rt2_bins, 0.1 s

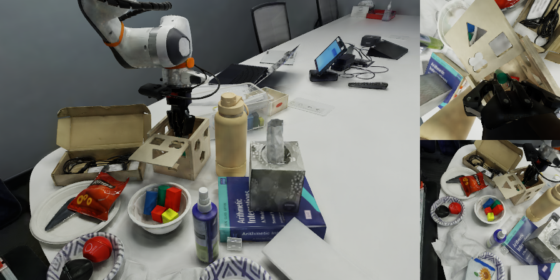R 575 195 98, -22 -16 -96, 28 93 -22, 30. Camera 69 -349 558, 65 55 -53, 63 -78 -4

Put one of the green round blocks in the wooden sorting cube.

0 127 128 127 128 128 128 254
